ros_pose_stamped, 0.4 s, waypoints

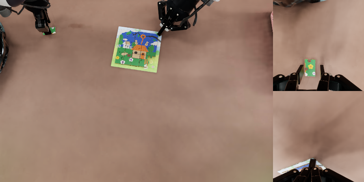R 501 -104 18, -35 44 -83, -69 -72 -10, 0. L 506 273 24, -7 1 -100, 98 20 -7, 39. Camera -4 -24 866, 33 0 -94, 3 -100 1
right_pose: {position: {x: 0.5009, y: -0.1036, z: 0.0181}, orientation: {x: -0.892, y: 0.342, z: 0.252, w: 0.151}}
right_gripper: {position: 0.0000}
left_pose: {position: {x: 0.5058, y: 0.2728, z: 0.0244}, orientation: {x: -0.633, y: -0.773, z: 0.021, w: 0.031}}
left_gripper: {position: 0.0388}

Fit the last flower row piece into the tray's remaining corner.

right_pose: {position: {x: 0.5007, y: -0.1035, z: 0.0182}, orientation: {x: -0.892, y: 0.342, z: 0.253, w: 0.152}}
right_gripper: {position: 0.0005}
left_pose: {position: {x: 0.5009, y: 0.2717, z: 0.0282}, orientation: {x: -0.630, y: -0.776, z: 0.030, w: 0.026}}
left_gripper: {position: 0.0392}
